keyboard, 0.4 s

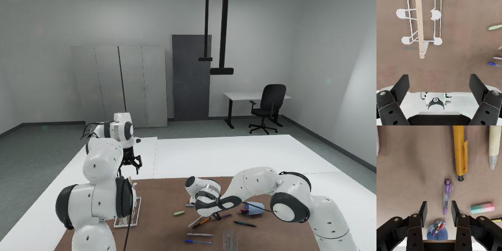R 177 935 907, 49 86 16, -34 2 94, 44. L -324 639 903, 5 99 -15, 99 -3 13, 88. Camera 976, 0 36 93, 100 0 0

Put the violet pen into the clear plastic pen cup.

R> f12 x1
